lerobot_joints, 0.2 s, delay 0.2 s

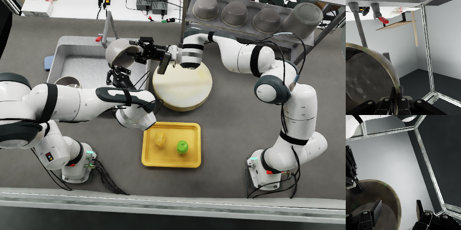R joints 24 41 30 -88 118 114 140, 426 215 429, -15 91 38, 32 -32 89, 60. L joints -55 -3 -17 -147 79 75 46, 373 309 366, 80 59 12, -60 78 16, 8. Camera -190 7 1220, 35 0 -94, 4 -100 1
{"right_j1.pos": 24.0, "right_j2.pos": 41.4, "right_j3.pos": 29.9, "right_j4.pos": -87.8, "right_j5.pos": 118.3, "right_j6.pos": 114.4, "right_j7.pos": 140.0, "right_grip.pos": 68, "left_j1.pos": -54.8, "left_j2.pos": -3.4, "left_j3.pos": -16.6, "left_j4.pos": -146.7, "left_j5.pos": 79.3, "left_j6.pos": 75.0, "left_j7.pos": 45.7, "left_grip.pos": 9}

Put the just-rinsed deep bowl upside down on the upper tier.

{"right_j1.pos": 24.3, "right_j2.pos": 43.1, "right_j3.pos": 29.7, "right_j4.pos": -85.2, "right_j5.pos": 116.6, "right_j6.pos": 114.9, "right_j7.pos": 141.8, "right_grip.pos": 67, "left_j1.pos": -54.8, "left_j2.pos": -3.4, "left_j3.pos": -16.6, "left_j4.pos": -146.9, "left_j5.pos": 79.3, "left_j6.pos": 75.0, "left_j7.pos": 45.7, "left_grip.pos": 0}
